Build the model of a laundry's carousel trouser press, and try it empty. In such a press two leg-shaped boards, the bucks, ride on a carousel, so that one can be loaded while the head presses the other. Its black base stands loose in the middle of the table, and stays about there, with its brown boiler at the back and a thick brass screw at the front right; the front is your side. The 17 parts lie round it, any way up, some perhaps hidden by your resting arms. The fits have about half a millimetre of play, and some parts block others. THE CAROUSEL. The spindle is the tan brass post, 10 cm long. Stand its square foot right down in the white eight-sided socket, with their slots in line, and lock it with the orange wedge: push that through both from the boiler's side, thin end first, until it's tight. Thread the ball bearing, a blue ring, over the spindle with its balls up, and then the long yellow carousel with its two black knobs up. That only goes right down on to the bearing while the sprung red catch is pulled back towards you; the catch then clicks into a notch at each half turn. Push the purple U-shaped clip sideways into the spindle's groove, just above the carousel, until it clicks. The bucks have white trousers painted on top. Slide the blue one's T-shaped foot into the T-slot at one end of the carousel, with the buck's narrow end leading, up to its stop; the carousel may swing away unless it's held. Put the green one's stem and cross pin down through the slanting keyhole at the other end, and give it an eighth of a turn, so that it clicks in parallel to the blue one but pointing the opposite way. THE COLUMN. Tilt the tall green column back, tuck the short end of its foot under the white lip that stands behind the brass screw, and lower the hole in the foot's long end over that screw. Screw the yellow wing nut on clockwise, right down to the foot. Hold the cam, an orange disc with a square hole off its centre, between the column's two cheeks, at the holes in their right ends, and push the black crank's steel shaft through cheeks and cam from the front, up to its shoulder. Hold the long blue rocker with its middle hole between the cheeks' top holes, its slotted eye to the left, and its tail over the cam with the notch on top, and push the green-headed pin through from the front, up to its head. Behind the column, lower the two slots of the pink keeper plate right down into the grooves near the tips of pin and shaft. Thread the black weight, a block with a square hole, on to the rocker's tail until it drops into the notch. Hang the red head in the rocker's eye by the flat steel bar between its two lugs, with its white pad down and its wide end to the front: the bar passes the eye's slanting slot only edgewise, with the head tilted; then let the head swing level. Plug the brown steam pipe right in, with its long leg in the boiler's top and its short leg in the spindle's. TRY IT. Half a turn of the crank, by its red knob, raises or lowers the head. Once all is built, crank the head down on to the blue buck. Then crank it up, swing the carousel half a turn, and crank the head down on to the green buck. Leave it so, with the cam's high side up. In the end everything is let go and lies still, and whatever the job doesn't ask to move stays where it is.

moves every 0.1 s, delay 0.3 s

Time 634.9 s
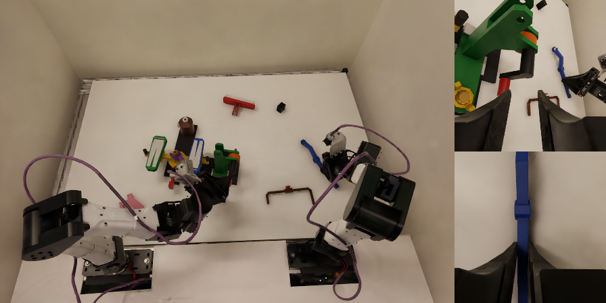C560 R580733368467567567589497546012 L493702342535526590568427495032

L428509519478478519500
L422509517477476517500
L420512510477475515500
L418512505477474513500
L419514497478473511500
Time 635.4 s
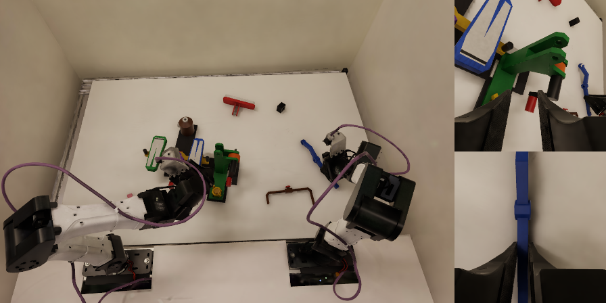C560 R580733369467567567589497546012 L475699350511544589576439521032

L421514491478472509500
L423515483479471508500
L424516478479471507500
L427517471480470506500
L429518467480470505500
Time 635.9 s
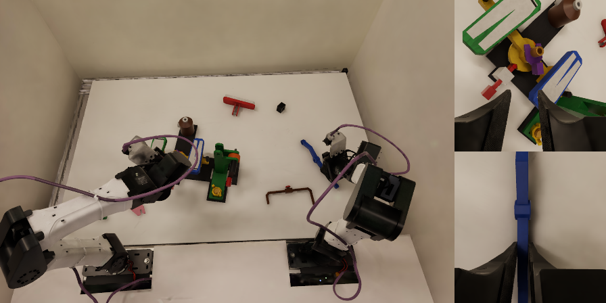C560 R580733369467567567589497546012 L446701353475562574567456559032

L434520461481469504500
L437522457481469504500
L442526453482469504500
L444532449481470505500
L452536451482474505500
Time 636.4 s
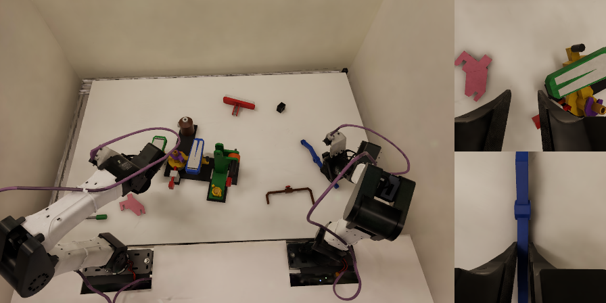C560 R580733369467567567589497546012 L421706345450573547541472587032

L459536455484478504500
L468534461485483504500
L472533464486486503500
L479526471489489502500
L483521475491491502500
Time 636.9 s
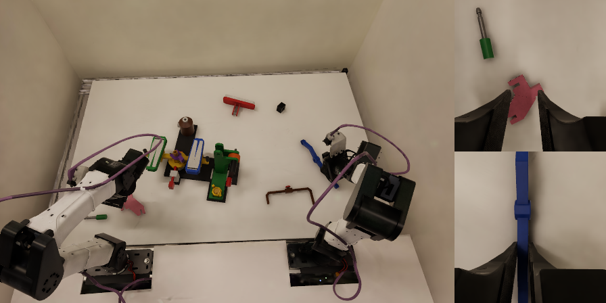C560 R580733369467567567588497547012 L403717332436575517512488599032

L490513482493495501500
L494509486493497501500
L495506487494498501500
L496505487493499501500
L496505487493499501500
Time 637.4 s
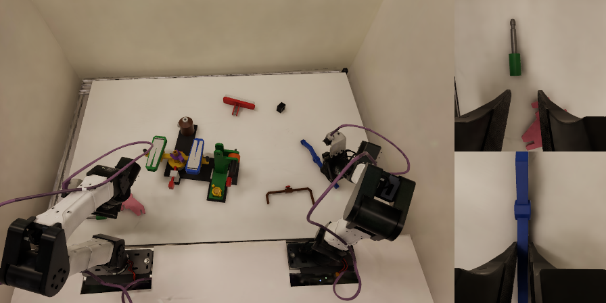C560 R580733369467567567588497547012 L398723326434575507502493600032

L496505487493499501500
L496504488494499501500
L497503490495499501500
L498501493496500500500
L499500495
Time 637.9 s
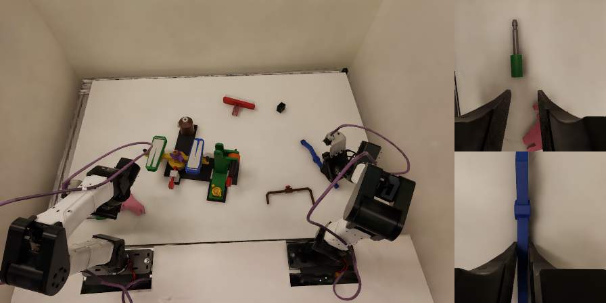C560 R580733369467567567588497547012 L398725325434575504502495600032

L500500497
hold
hold
hold
hold
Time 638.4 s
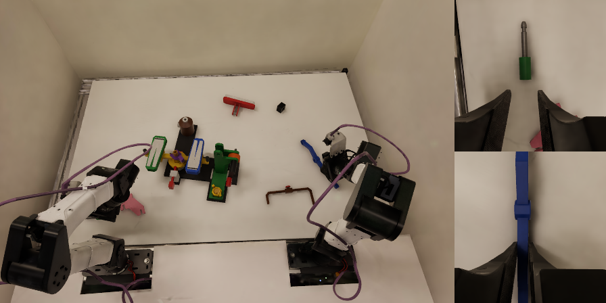C560 R580733369467567567588497547012 L397725323434575501501499600032

hold
L502503502500502496500
L504505504499503492500
L506509507499506485500
L509511512500508479500
L503510516504506478500
L497508519507503480500
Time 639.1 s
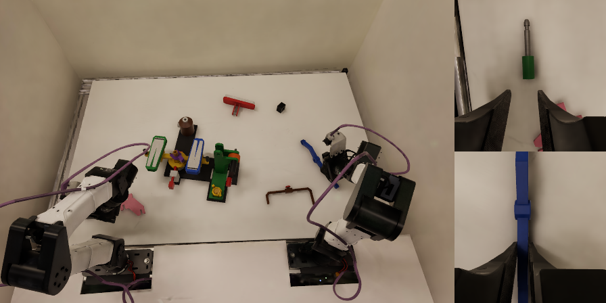C560 R580733369467567566588497547012 L397726322438579500502502600032

L491509518508500486500
L489510515507499491500
L490509514506500495500
L492509512505500497500
L494508510504501499500
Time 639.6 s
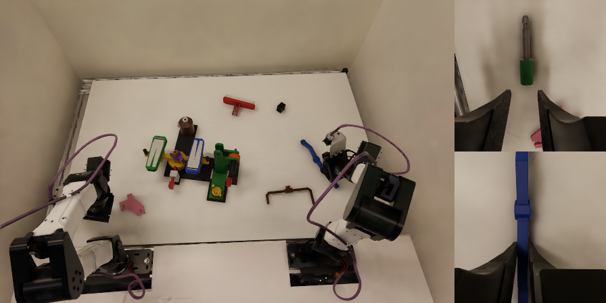C560 R580733369467567566588497547012 L395729323456590499499500600032

L496508508504501499500
L496507507503500500500
L496505508504499500500
L496504508504499500500
L496505506503499500500
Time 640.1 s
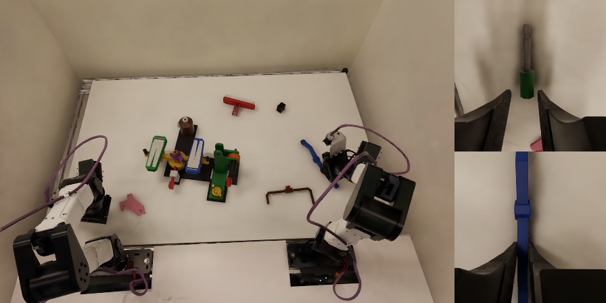C560 R580733369467567566588497547012 L393733322459591498498501600032

L496504506
L497503507503499500500
L497502507503499501500
L497501508504499501500
L497501508504499501500
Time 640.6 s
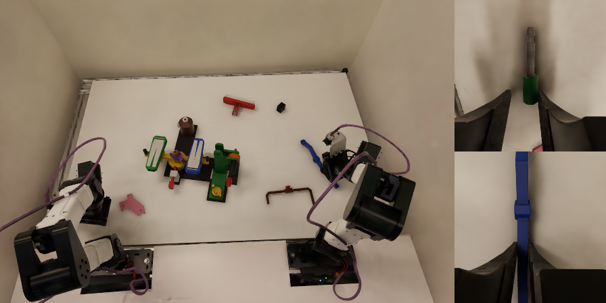C560 R580733369467567566588497547012 L393734322460592497498502600032

L497501508504499501500
L497501508504499501500
L497501508504499501500
L497501508504499501500
L497502507503499501474
L497501508504499501474
L497501507503499501483
L497501506503499501491
L498501505503499501491
L498500505503499501491
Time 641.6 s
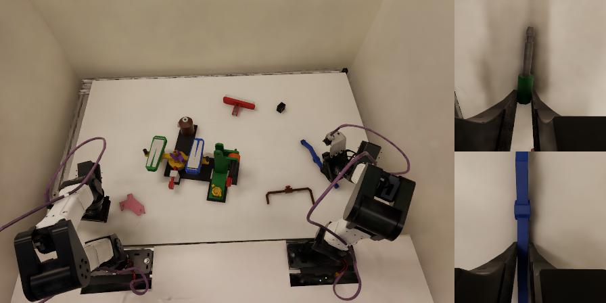C560 R580733369467567566588497547012 L393734322460592498498501600016

L498500505
L499501504
L499501504
L499500504
L499500504
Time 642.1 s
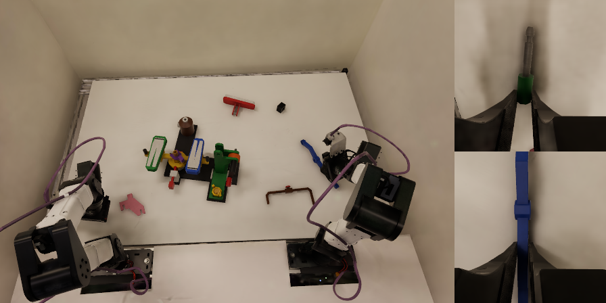C560 R580733369467567566588497547012 L392734323459591499497500600016

L499500504
L499500504
L499501504
R497493495497500501490 L499500504
R494486489494500503490 L499500504
R487472488494498503490 L499500504
R482458490495496503490 L499500504
R472453498500492501490 L499500504
R463458502502489501490 L499500504
R457468499502487501490 L499500503
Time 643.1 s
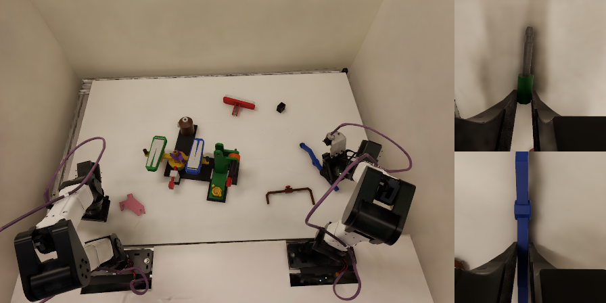C560 R577729365465571561588504547012 L392734323459591499497500600016

R468479499500492502490 L499500504
R471476502502492502490 L499500504
R470471506504492501490 L499501503
R462466508505489501490 L499500503
R469469508506491501490 L499500504
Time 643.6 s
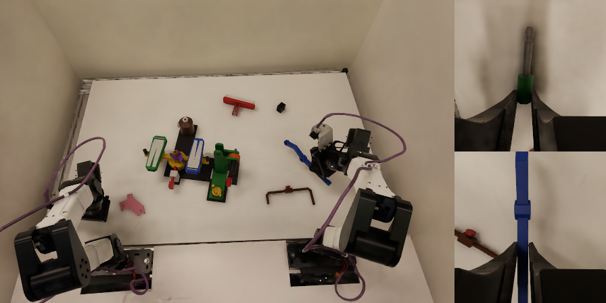C560 R564719363455572553579505561012 L392734323459591499497500600016

R470470507505492502490 L499501503
R468471506505492502490 L499501503
R461467506505489502490 L499500503
R466469507506491502490 L499500503
R468469506505491503490 L499501503
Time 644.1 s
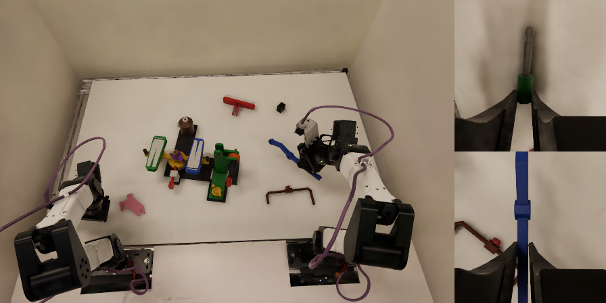C560 R552713363448572546569504572012 L392734323459591499497500600016

R467470505504491503490 L499501503
R459467504504488503490 L499501503
R465472505504490503490 L499501503
R466475504503491503490 L499500503
R465476502502490503490 L499500503
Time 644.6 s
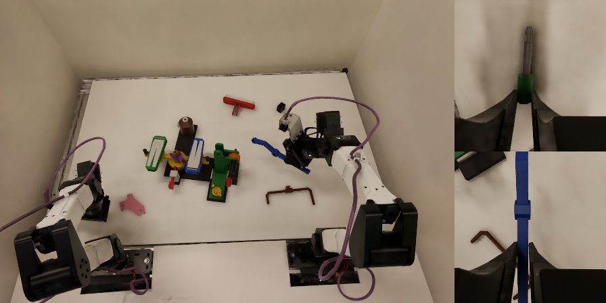C560 R537704363440570538556502583012 L392734323459591499497500600016

R458472502502488503490 L499500503
R464474503502490503490 L499501503
R466474503502491503490 L499501503
R465474502502490503490 L499501503
R457471502502488504490 L499500503
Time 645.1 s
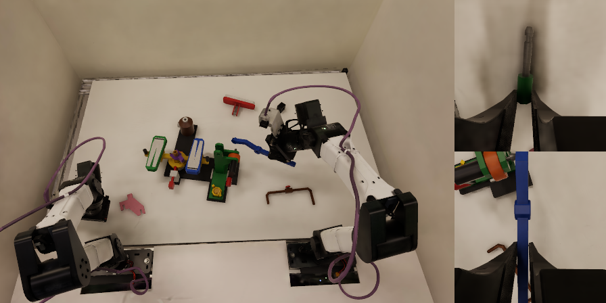C560 R523697363434570528541502591012 L392734323459591499497500600016

R464474502502490504490 L499500503
R465474504503491505490 L499501503
R464474502503490505490 L499501503
R461471504504489506490 L499501503
R467473504504491506490 L499500503
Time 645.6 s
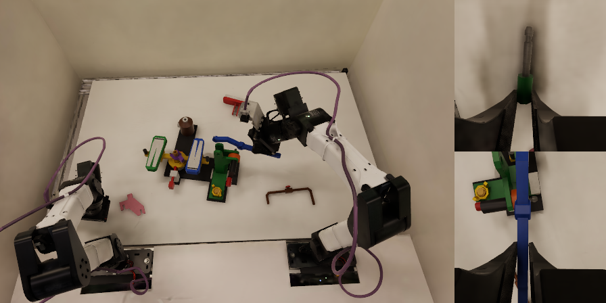C560 R512691363431570519528502596012 L392734323459591499497500600016

R472477505505493506490 L499500503
R475480505505494506490 L499500503
R475481505505494507490 L499501503
R476481506505494507490 L499501503
R480482506505495507490 L499501503
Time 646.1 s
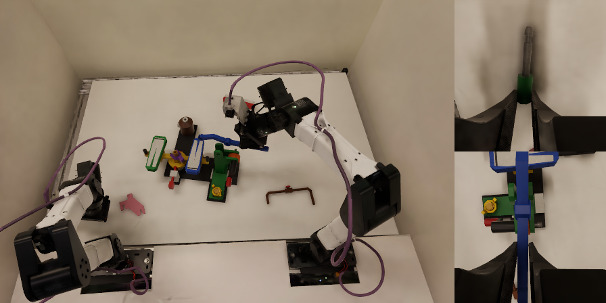C560 R502685364429569514520500598012 L392734323459591499497500600016

R484485504505496507490 L499500503
R488489501504496506490 L499500503
R490492500503497506490 L499500503
R490495499502497505490 L499501503
R491497498502497505490 L499501503
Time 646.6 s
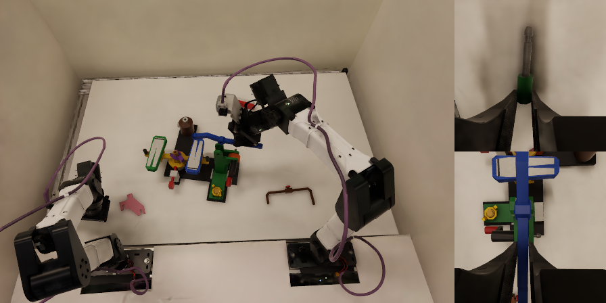C560 R499685365429569513517499599012 L392734323459591499497500600016

R491497498502497505490 L499501503
R491497498502497505490 L499500503
R491497498502497505490 L499500503
R491496499502497505490 L499500503
R492495499502497505490 L499501503
R494494500502498504490 L499501503
R496495500502499503490 L499501503
R498496500 L499500503
R500497500 L499500503
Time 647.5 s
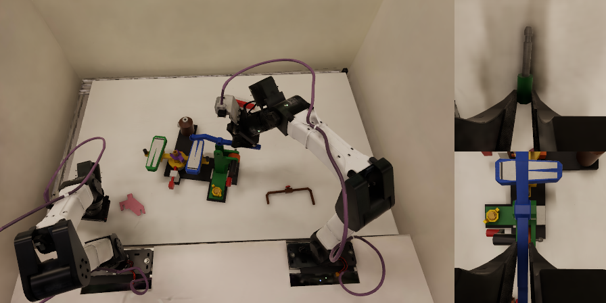C560 R497685365426567511515500599012 L392734323459591499497500600016

R501496500 L499500503
R501497499 L499501503
R502497499 L499501503
R502497499 L499501503
L499500503
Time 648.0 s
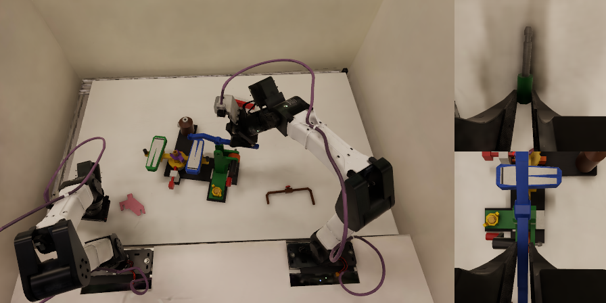C560 R496685365425565511514499599012 L392734323459591499497500600016

L499500503
R501502500 L499500503
R501502500 L499501503
R501502500 L499501503
L499501503
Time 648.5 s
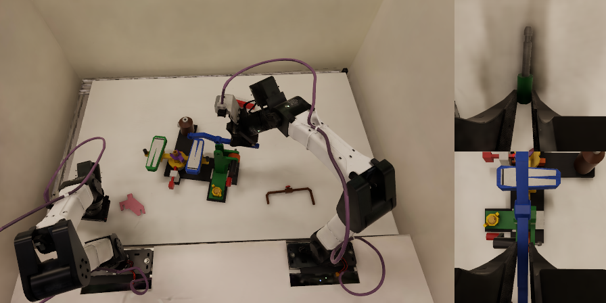C560 R496684365425565512514498599012 L392734323459591499497500600016

R501502500 L499500503
L499500503
L499500503
L499501503
L499501503
L499501503
R501506501 L499500503
R501509501 L499500503
R501509501499501500490 L499500503
R500509503 L499501503
R499507505 L499501503
R498505506 L499501503
R498504505 L499500503
R497503505 L499500503
R497503505 L499500503
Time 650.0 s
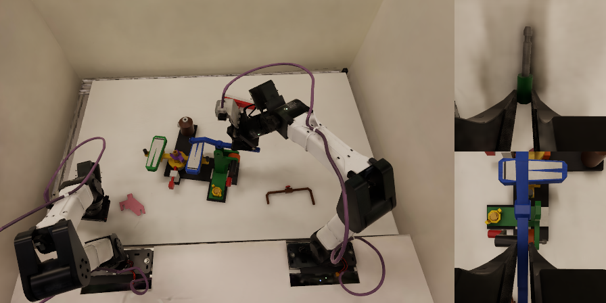C560 R497688363426567510514501599012 L392734323459591499497500600016

R497502505 L499501503
R497500506 L499501503
R497500505 L499501503
R498500505 L499500503
R498500504 L499500503
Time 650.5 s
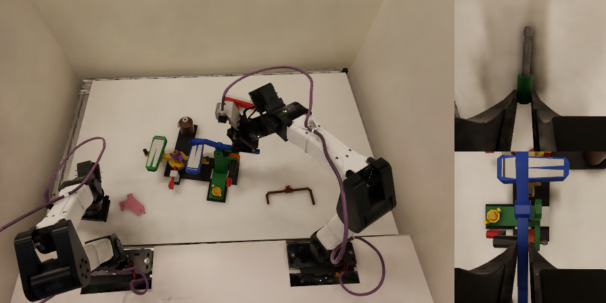C560 R497690363426566510514501599012 L392734323459591499497500600016

R498499505 L499500503
R498498504 L499501503
R498498504 L499501503
R498499503 L499501503
R499499502 L499500503
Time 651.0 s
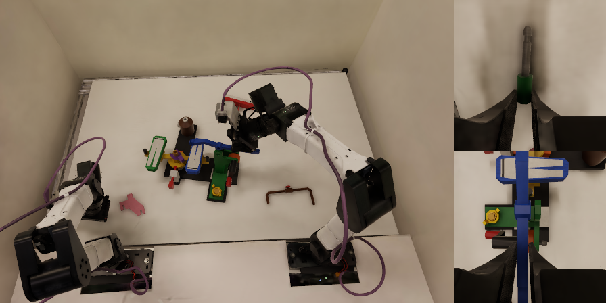C560 R497690364426566510514500599012 L392734323459591499497500600016

L499500503
L499500503
L499501503
L499501503
R500501500 L499501503
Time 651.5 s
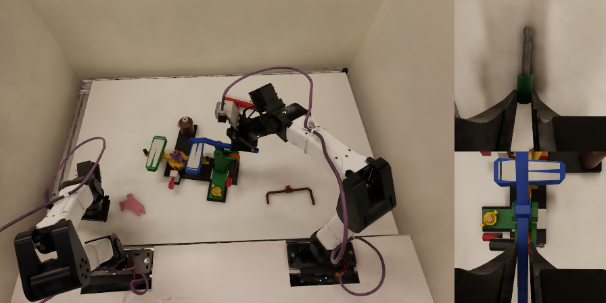C560 R496690364425565511514499599012 L392734323459591499497500600016

R501503501 L499500503
R501504501 L499500503
R501505501 L499500503
R501503501 L499501503
R500502502 L499501503
L499501503
L499500503
L499500503
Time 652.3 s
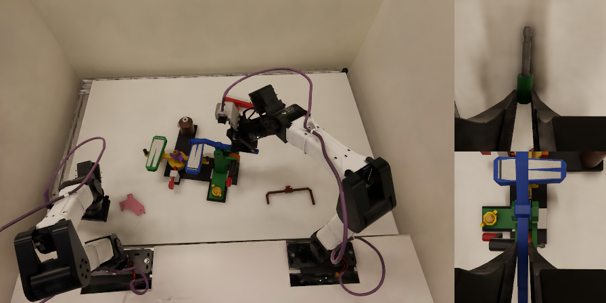C560 R496691364425565511514499599012 L392734323459591499497500600016

L499500503
L499501503
L499501503
L499501503
L499500503
R500502500 L499500503
R500503500 L499500503
R499504500 L499500503
R500505499 L499501503
R500507499 L499501503
R500509499 L499501503
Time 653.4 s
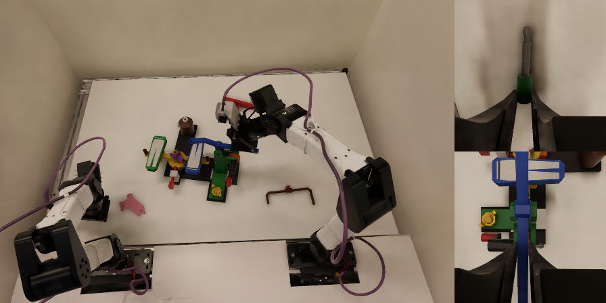C560 R496691365425565512514499599012 L392734323459591499497500600016

R501508499 L499500503
R501506499499500499490 L499500503
R500504499 L499500503
R500503499 L499501503
R500503499 L499501503
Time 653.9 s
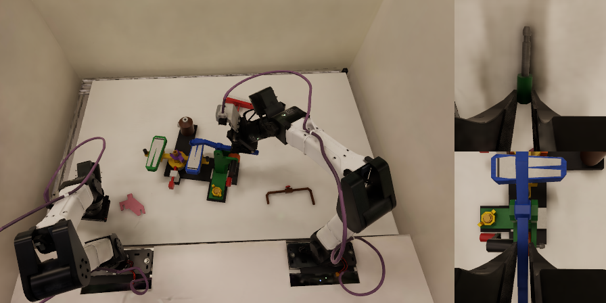C560 R497693365425565512515499599012 L392734323459591499497500600016

R500503500 L499500503
R500503499 L499500503
R500503499 L499500503
R500502499 L499500503
L499501503
L499501503
R500503500 L499500503
R499504500499500500490 L499500503
R499507500500500501490 L499500503
R499508500 L499500503
R499508500501500502490 L499501503
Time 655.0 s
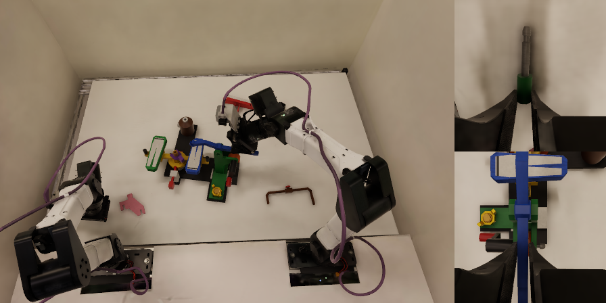C560 R496694365425566511515500599012 L392734323459591499497500600016

R498504500 L499501503
R498503500501499501490 L499500503
R498500500 L499500503
R498499500 L499500503
R498499500 L499500503
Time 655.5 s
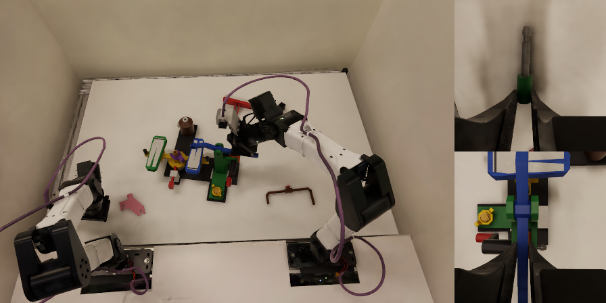C560 R497698365425566511515500599012 L392734323459591499497500600016

R498499500 L499501503
R498499500 L499501503
R498499500 L499500503
L499500503
L499500503
L499500503
L499500503
L502492497499500499490
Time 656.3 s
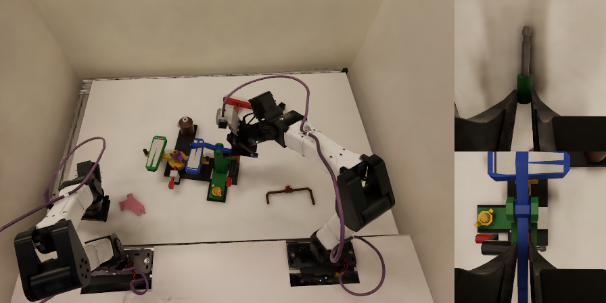C560 R496697365425565511514499599012 L392734323459591499497500600016

L504483490496500497490
L514470493498503494490
L523457499501506490490
L540455509509516488490
L556462512512524487490
L569470511514532486490
L572472511514533485490
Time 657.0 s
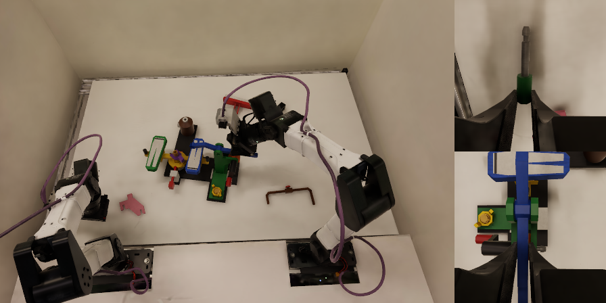C560 R496697365425565511514499599012 L396726324464593504500496600016

L573469515516533485490
L575467517517534484490
L579464518519536483490
L581461520521536481490
L584458520522537480490
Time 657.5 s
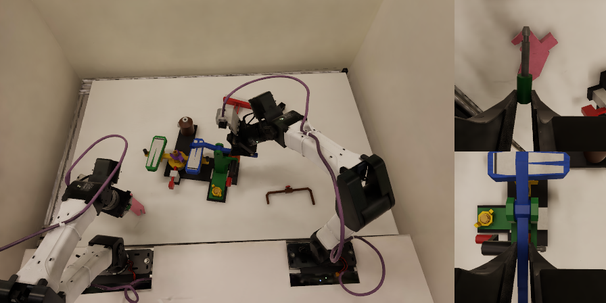C560 R496697365425565511514499599012 L422718327488593533544475586016

L587454519523539479490
L588452517523540479490
L588451514523542479490
L586452511521541480490
L584452509521540480490
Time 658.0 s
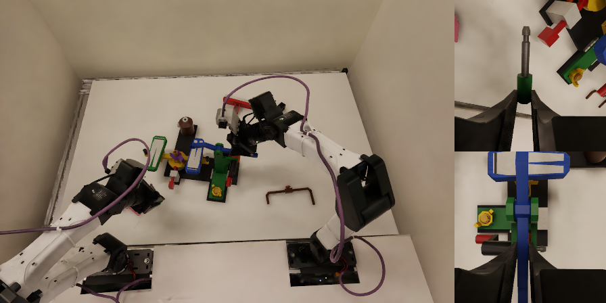C560 R496697365425565511514499599012 L449710331525584548570450551016

L577455507519536481490
L570459505517533483490
L557464506514526486490
L548466507512522488490
L535468512510514489490
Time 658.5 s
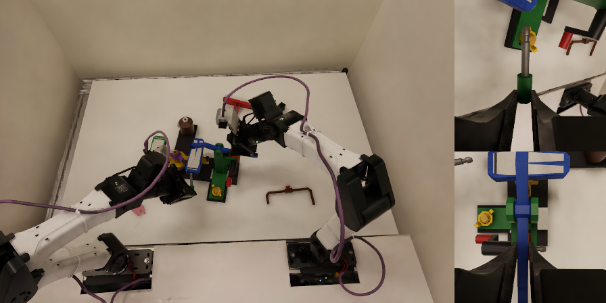C560 R496697365425565511514499599012 L473706332554573541576436513016

L526471515508509491490
L519473511507506492490
L516472509506505492490
L513472507506504493490
L513473506506504493490
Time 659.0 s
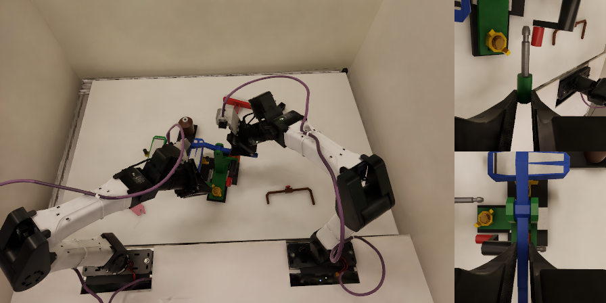C560 R496697365425565511514499599012 L482705335562570535574433500016

L512474506506504493490
L512476505505504493490
L511478505505503494490
L507484503504502496490
L503492501502501498490
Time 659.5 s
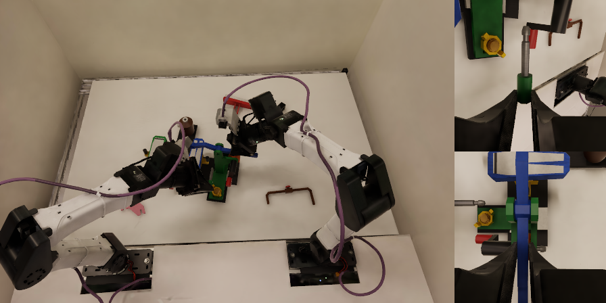C560 R496697365425565511514499599012 L484702336565567536573431497016

L500498499
hold
hold
hold
hold
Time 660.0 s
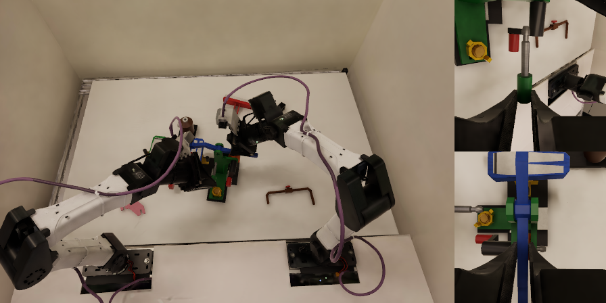C560 R496697365425565511514499599012 L485698337568564536570429494016

hold
hold
hold
L500502500
L501502504500499497490
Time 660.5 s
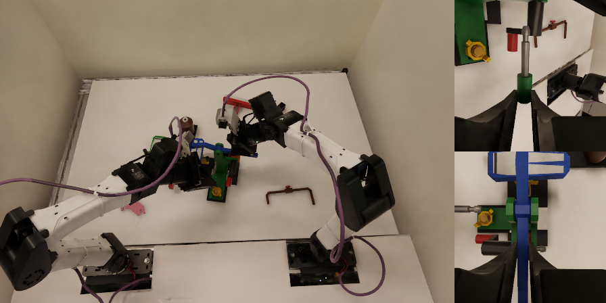C560 R496697365425565511514499599012 L486697337569563537569428493016

L502502507501499494490
L502502507500499494490
L501505506499500496490
L501506505
L501508505
L501510505
L501508504
L501506503
